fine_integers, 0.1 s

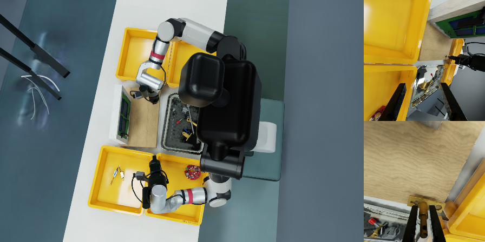R 349 -129 70, 1 -1 -100, 34 -94 1, 16. L 269 247 144, 23 -67 -71, 24 -67 70, 63. Camera 127 276 1457, 3 -20 -98, -99 -14 0
34931,-12936,6952,30803,5388,45,1582,26940,24697,14447,23320,3986,1613,6260

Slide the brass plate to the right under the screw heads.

34939,-12841,6669,30887,5422,-49,0,26934,24697,14438,23321,3982,1609,6255
